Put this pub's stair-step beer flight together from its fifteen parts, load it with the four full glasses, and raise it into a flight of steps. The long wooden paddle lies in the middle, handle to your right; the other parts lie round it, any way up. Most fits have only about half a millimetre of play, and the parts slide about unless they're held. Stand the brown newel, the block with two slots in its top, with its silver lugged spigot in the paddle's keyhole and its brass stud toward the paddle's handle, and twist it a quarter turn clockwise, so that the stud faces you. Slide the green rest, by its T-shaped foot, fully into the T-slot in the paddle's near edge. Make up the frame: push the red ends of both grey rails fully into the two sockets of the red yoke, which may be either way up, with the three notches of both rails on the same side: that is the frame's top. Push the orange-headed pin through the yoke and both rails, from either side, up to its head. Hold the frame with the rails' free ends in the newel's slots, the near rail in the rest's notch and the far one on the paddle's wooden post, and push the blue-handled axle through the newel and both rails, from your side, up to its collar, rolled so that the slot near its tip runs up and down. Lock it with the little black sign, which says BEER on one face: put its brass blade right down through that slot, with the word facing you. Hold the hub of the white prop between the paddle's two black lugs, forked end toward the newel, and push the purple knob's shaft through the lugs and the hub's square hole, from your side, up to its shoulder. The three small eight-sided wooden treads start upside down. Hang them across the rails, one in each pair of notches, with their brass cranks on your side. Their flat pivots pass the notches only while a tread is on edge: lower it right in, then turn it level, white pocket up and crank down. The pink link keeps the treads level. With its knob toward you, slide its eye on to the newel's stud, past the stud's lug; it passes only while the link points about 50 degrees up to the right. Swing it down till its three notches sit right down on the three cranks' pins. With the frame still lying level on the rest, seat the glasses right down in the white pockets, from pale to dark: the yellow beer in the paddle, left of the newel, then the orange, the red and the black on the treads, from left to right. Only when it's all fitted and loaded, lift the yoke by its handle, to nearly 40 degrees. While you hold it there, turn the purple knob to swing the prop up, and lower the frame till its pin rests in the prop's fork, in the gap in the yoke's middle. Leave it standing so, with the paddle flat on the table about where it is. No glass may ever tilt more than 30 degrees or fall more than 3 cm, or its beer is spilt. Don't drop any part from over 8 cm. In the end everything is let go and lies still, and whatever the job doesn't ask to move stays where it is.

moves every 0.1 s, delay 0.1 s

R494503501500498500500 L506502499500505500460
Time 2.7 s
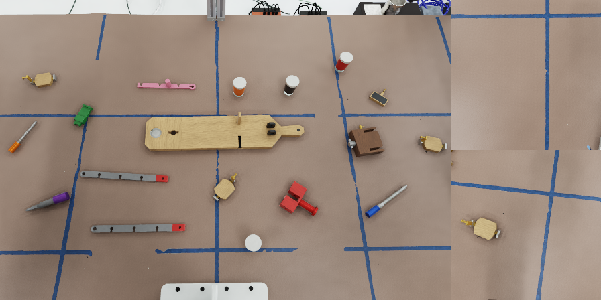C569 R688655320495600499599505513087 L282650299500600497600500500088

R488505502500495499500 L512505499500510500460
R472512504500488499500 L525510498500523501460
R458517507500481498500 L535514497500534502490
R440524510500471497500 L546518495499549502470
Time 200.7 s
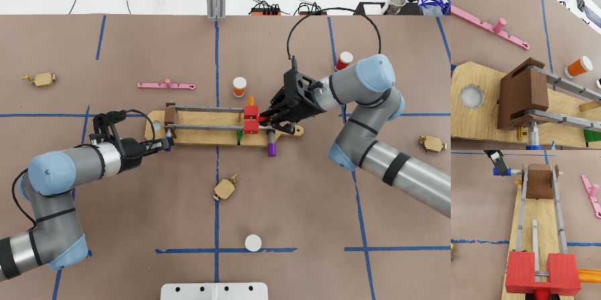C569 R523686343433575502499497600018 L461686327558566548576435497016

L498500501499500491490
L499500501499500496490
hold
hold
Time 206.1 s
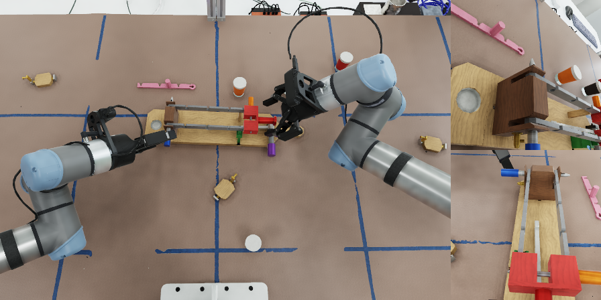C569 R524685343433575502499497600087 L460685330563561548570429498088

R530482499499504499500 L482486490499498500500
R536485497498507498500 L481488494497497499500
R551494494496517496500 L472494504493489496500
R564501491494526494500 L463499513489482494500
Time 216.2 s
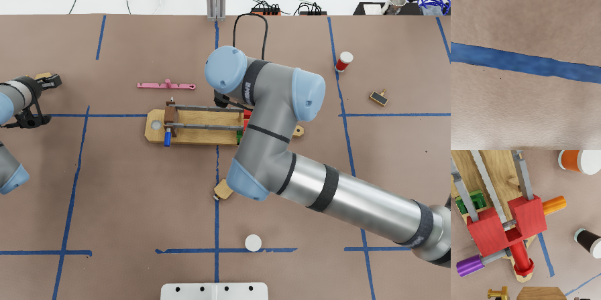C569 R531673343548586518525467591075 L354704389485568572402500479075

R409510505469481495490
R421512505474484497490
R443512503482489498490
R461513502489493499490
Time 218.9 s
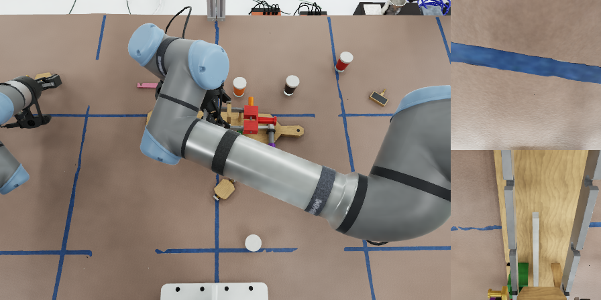C569 R501681344551586498504500600075 L354704389485568572402500479075

R501510500
R500509500
R500508500
R500508500
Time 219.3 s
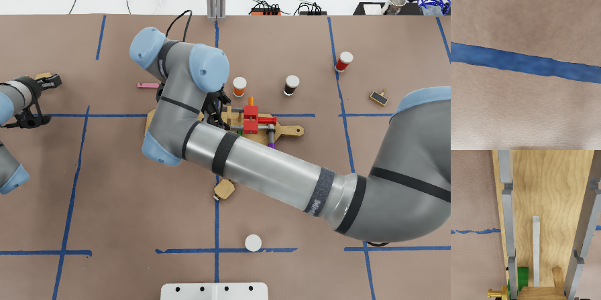C569 R501683344551586498504500600075 L354704389485568572402500479075

R500507500
R500507500
R500507500
R500506500
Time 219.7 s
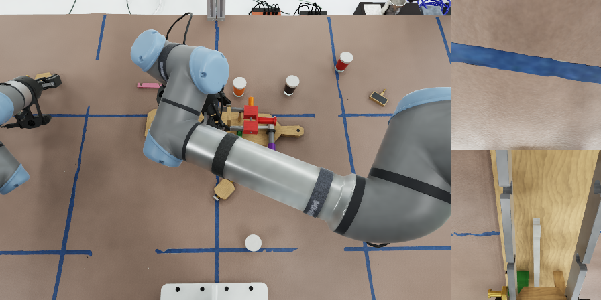C569 R501684344551586498504500600075 L354704389485568572402500479075

R500506501
R500505501
R500505501
R500504500
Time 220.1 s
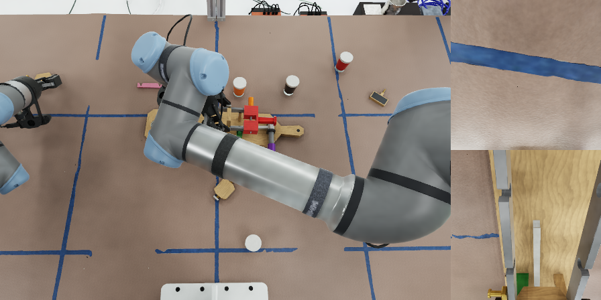C569 R501686344551586498504500600075 L354704389485568572402500479075

R500504500
R500503500
R501503500
R501502500500500499490
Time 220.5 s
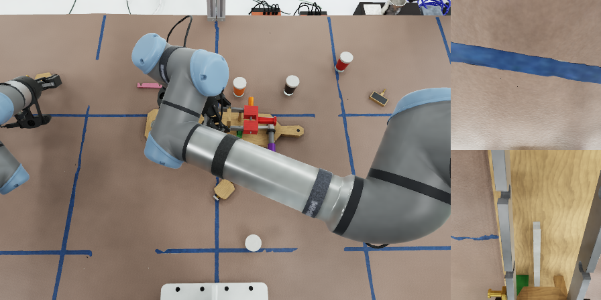C569 R501686344551586498504500600075 L354704389485568572402500479075

R501501500500500497490
R501501500500500495490
R501501500500500494490
R501501500499500493490
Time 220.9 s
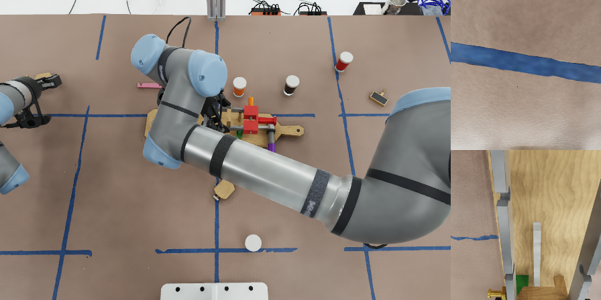C569 R501687344553585498504500600075 L354704389485568572402500479075

R501501500499500493490
R501500500499500494490
R501500500500500496490
hold
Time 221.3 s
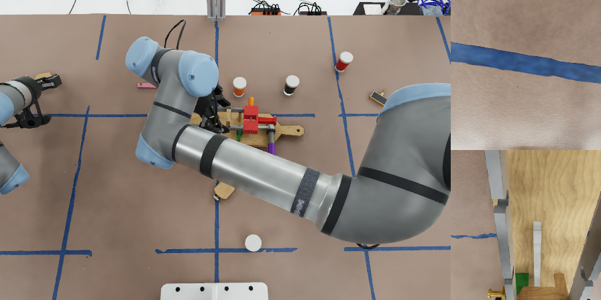C569 R501687344557582497504501600075 L354704389485568572402500479075

hold
hold
hold
hold
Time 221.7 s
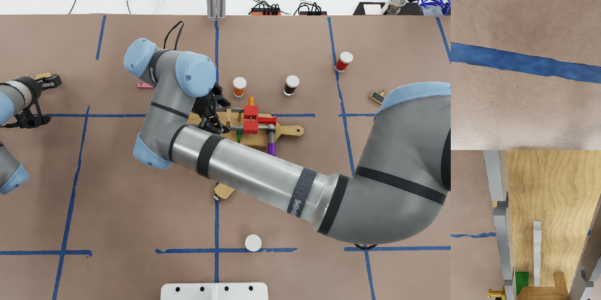C569 R501687344558581498504500600075 L354704389485568572402500479075

hold
hold
R500500500500500500514
R500500500500500500513
R500500500500500500513
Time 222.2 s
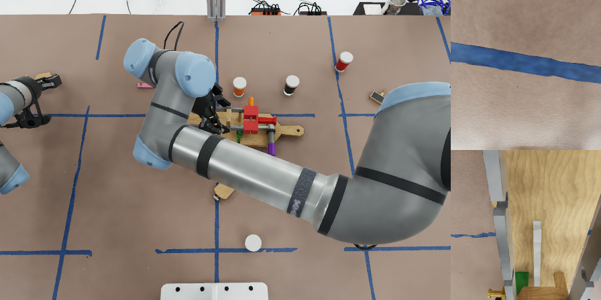C569 R501687344559581498504500600075 L354704389485568572402500479075

R500500500500500500513
R500500500500500500509
hold
hold
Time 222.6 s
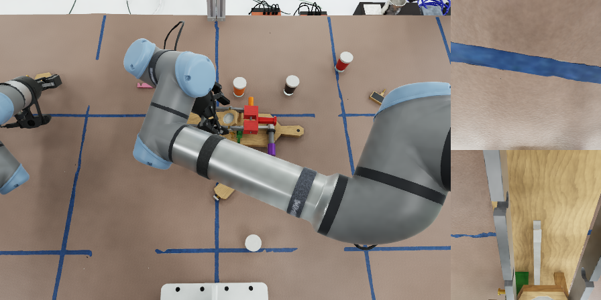C569 R501687344559581498504500600087 L354704389485568572402500479075

hold
hold
hold
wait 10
R500500500500500500460
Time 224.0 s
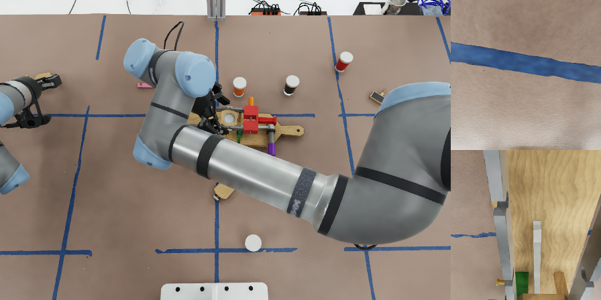C569 R501687344559581498504500600087 L354704389485568572402500479075

R500500500500500500460
R500500500500500500460
hold
R500500500500500500460
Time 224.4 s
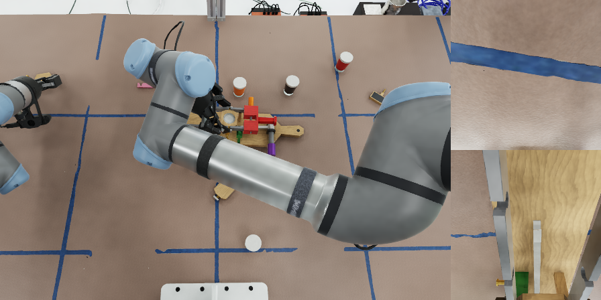C569 R501687344559581498504500600074 L354704389485568572402500479075

R500500500500500500460
R500500500500500500460
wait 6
R500500500499500496490
R500500500499500492490
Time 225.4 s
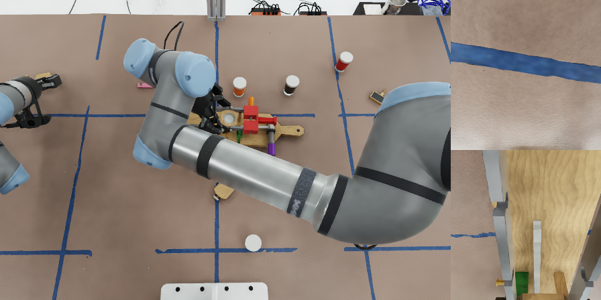C569 R501687344559581498504500600074 L354704389485568572402500479075

R500500500499500489490
R501500500499500487490
R500500500500499490490
R500500500500499493490
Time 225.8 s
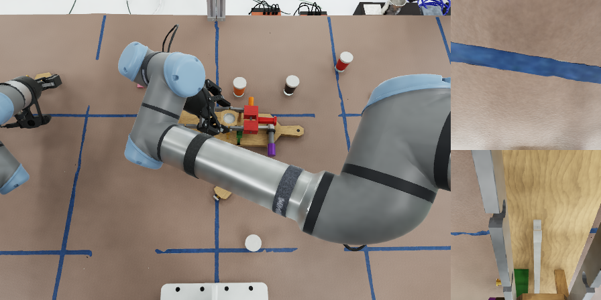C569 R501687344565576497504501600074 L354704389485568572402500479075

R500500500500499496490
hold
hold
hold
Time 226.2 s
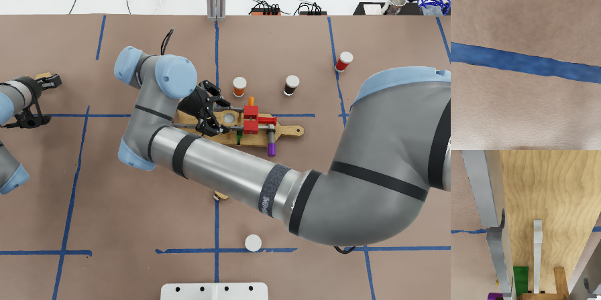C569 R501687344569573497503501600074 L354704389485568572402500479075

hold
hold
hold
hold
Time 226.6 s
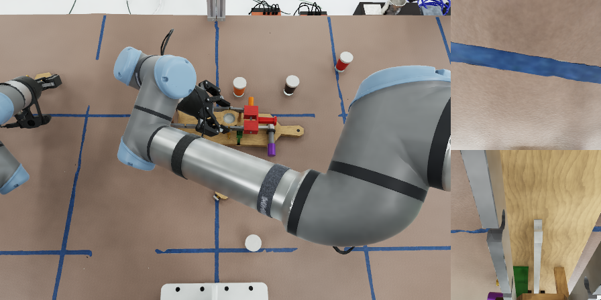C569 R501687344569573497503501600074 L354704389485568572402500479075

R500500500500500500514 L500496500
R500500500500500500513 L500491500
R500498500500500500513 L504478499499503502490
R500496500500500500513 L507467498498506504490
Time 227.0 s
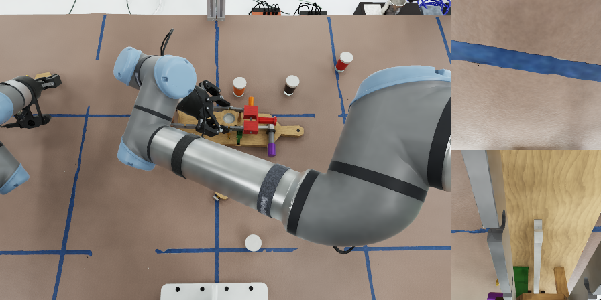C569 R501687344569573497503501600076 L354703389485568572402500479075

R500489500500501500509 L517452494496515510490
R501483500 L526440491494523514490
R503481500 L538435487492535522490
R504479500 L548434484491545527490
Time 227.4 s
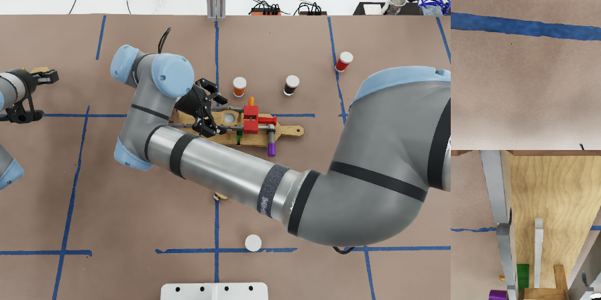C569 R500684344568573498503501600087 L357693388488569571401493490075

R505485494504499504500 L556441481491554532490
R506492486508498508500 L562449479491561535490
R507502472517497518500 L567458477493565536490
R508510458524497527500 L571465476495568536490
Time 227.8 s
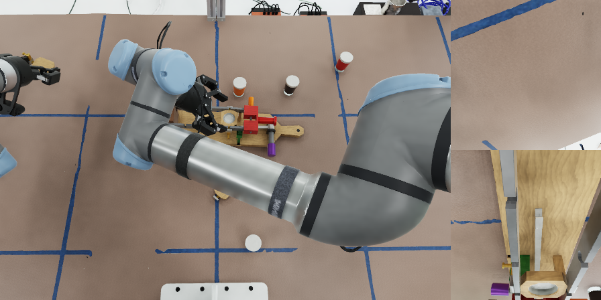C569 R500681343566575500502498600087 L370679384499574568410470532075

R510515446531498539500 L574474475498570535490
R511516438535500548500 L578480474501571534490
R511516433535504557500 L581486473504572533490
R510513430533507563500 L583491472506572532490
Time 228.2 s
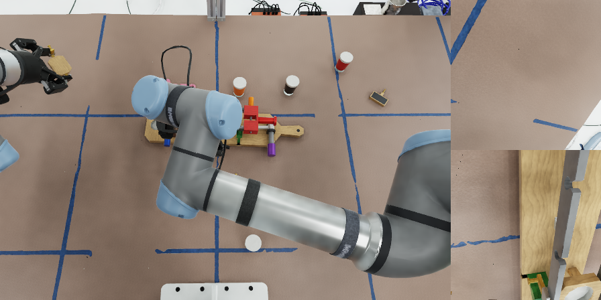C569 R501685332542588521503475597087 L388672379514578561454451574075

R510511430527512567500 L586495471509573530490
R509509430522514570500 L587498471511573528490
R509508431514517572500 L588499470514574526490
R509508432509519572500 L589499470516574524490
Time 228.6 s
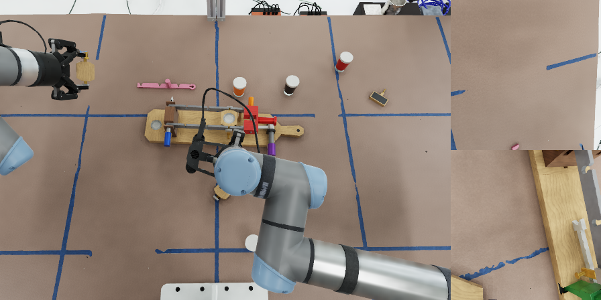C569 R502691316494590543528461587087 L408670372528580552517442580075

R510508435503518567500 L588500470519574523490
R511508437499517563500 L588500470521574521490
R512509446497514551500 L586500470523574519490
R512508456496511539500 L586500470525574517490
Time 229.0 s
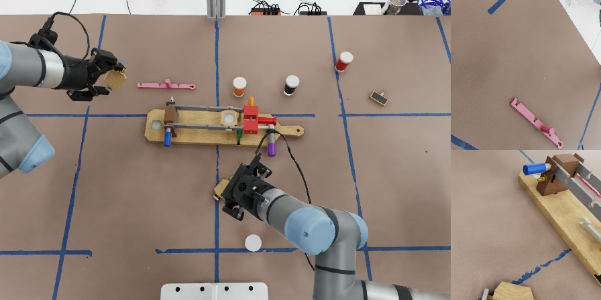C569 R502693301454573550557481580087 L429670365542581542568442544075

R511506470497507525500 L584501471527574515490
R508504482498505514500 L582502471528573512490
R506503491499503507500 L579503472530573510490
R505502496499501503500 L576504473532572508490
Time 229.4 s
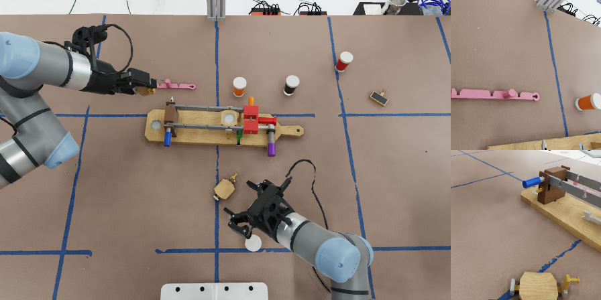C569 R504694292440561552565499576087 L449670359553580529585450483075

R504502499 L573505474534572505490
R503502500 L571505475535571503490
R502502500 L569507475536569501490
R502501501 L569509475535567499490
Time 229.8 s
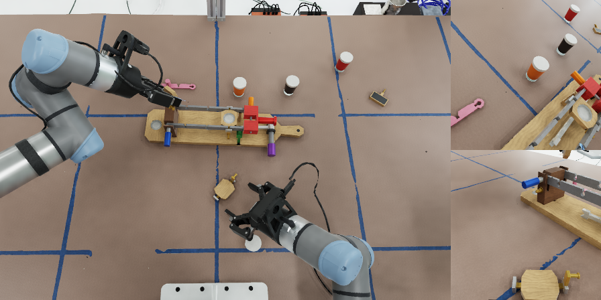C569 R505694291440560552566501575087 L466672353562577515559467426075

L563512477531559498490
L557515479527550497490
L543516484520536498490
L531515488514525498490
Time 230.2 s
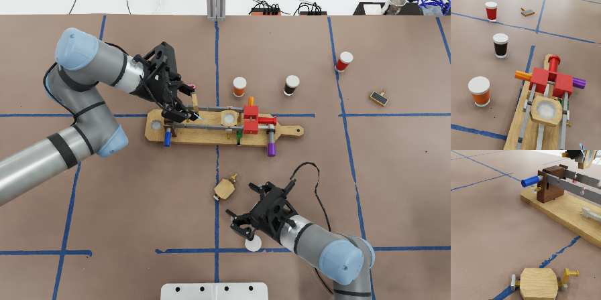C569 R506695292440560552566501575087 L481674348567574502514491401075

L519511492508515499490
L511508495504508499490
L506504497502504499490
L504502498
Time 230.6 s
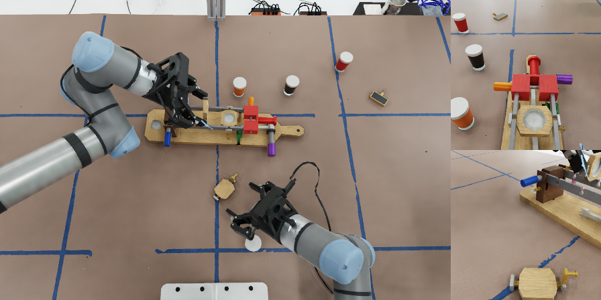C569 R506695292440561552566501575087 L486677346568573498498499400075

L503501498
L502501498
L502501499
hold
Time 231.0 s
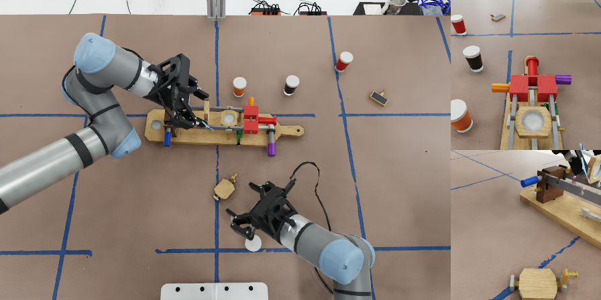C569 R506694292440561552566501575087 L487678346568573498497500400075

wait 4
L499501500
L499502500500500501490
L499502500
L499503500
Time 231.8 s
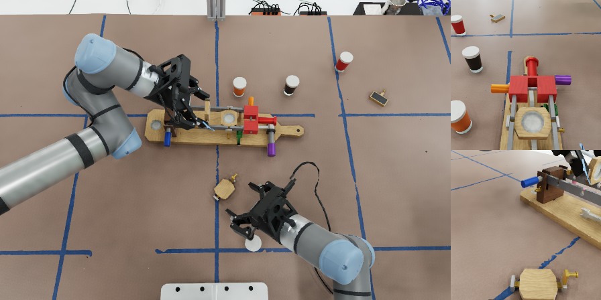C569 R505694292440560552566501575087 L487678346568573498497500400075

L500505500
L500507500
L500509500
L500510500
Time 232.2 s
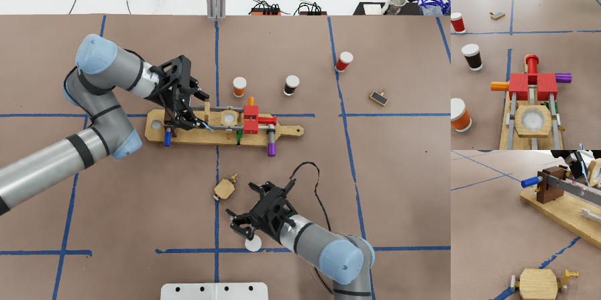C569 R505694292440560552566501575087 L487679346568573498497500400075

L500510500
L500511500
L500510500
L500509500
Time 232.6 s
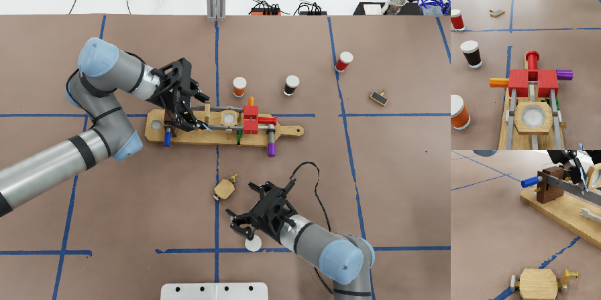C569 R505694292440560552566501575087 L487682346568573498497500400075

L500507500
L500507499
L500506499
L500506499
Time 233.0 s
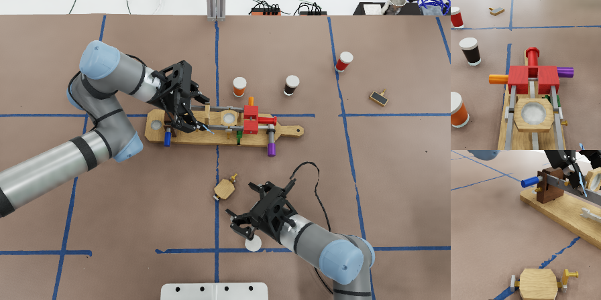C569 R505694292440560552566501575087 L487684346568573498497500400075

L500506500
L501506500
L501505500
L501505500
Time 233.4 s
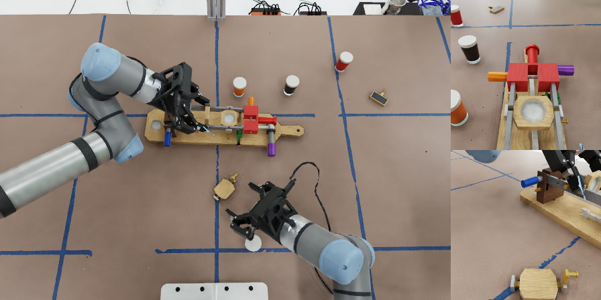C569 R505694292440560552566501575087 L487685346568573498497500400075

L500504500
L500504500
L500503500
L500503500
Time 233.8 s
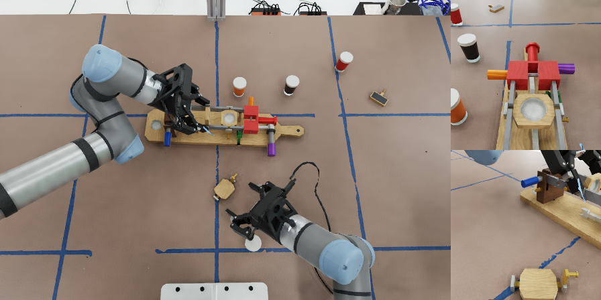C569 R505694292440560552566501575087 L487686346568573498497500400075

L500502500
hold
hold
L500500500500500498490
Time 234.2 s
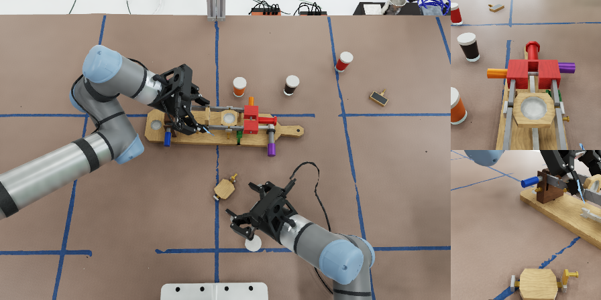C569 R505694292440560552566501575087 L487687346568573498497500400075

L501500499500500496490
L501500499500500494490
L501500500500500493490
L500500500500500493490
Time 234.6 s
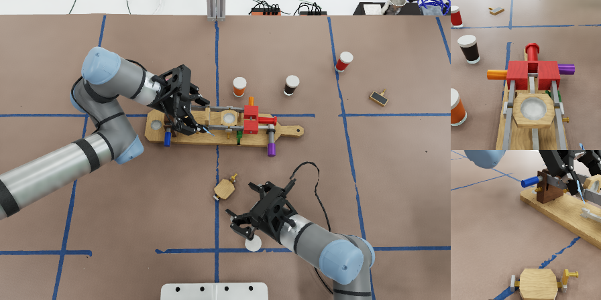C569 R505694292440560552566501575087 L487687346570572498497500400075

L500500500500500495490
L500500500500500496490
hold
hold
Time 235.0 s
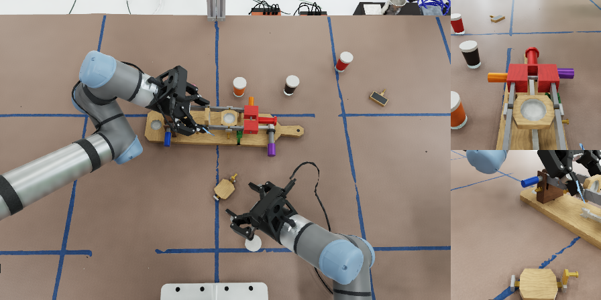C569 R505694292440560552566501575087 L487687346573568498497500400075

hold
hold
hold
hold
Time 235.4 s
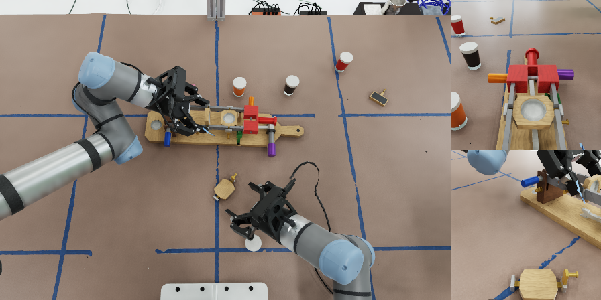C569 R505694292440560552566501575087 L487687346574567498497500400075

hold
L500500500500500501514
L500500500500500501513
L500500500500500501513
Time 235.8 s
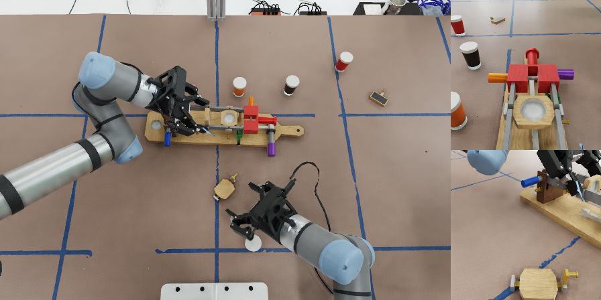C569 R505694292440560552566501575087 L487687346574567498497500400075

L499500500500500500513
L499500500500500500513
hold
hold
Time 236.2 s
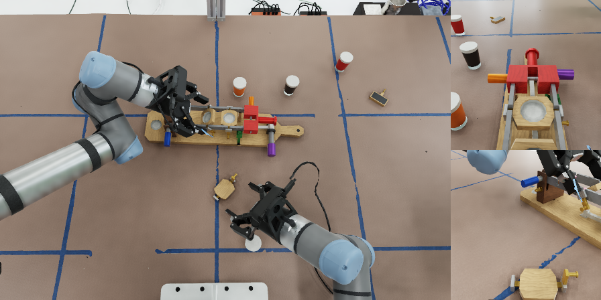C569 R505694292440560552566501575087 L487687346574568498497500400088

hold
hold
hold
hold
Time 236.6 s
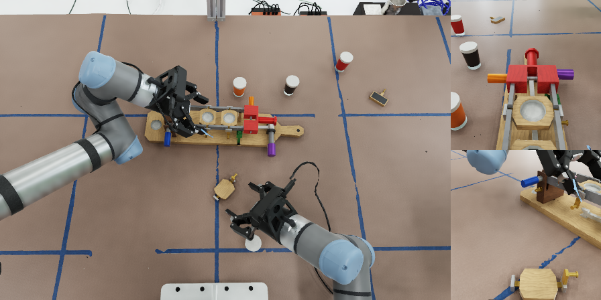C569 R505694292440560552566501575087 L487687346574568498497500400088

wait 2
L500500500500500501500
L500500500500500508500
L499500500500500515500
L499500500501500518500
L499500500501500520500
L499500500501500515500
